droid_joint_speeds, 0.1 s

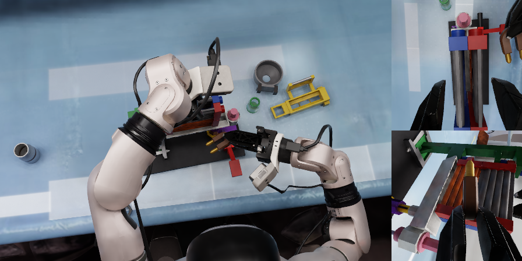R joints -25 -42 2 -4 -24 -51 44, 283 -53 186, 37 88 -29, 10 28 96, 12. L joints -121 28 -92 41 -41 47 -82, 341 14 246, 3 -25 -97, -100 -10 -1, 47. Camera 86 37 952, 28 -3 -96, -10 -100 0

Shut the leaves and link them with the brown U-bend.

[0.00, -0.11, -0.29, 0.44, 0.03, -0.28, -0.21, 1.00, 0.00, 0.00, 0.00, 0.00, 0.00, 0.00, 0.00, 0.42]
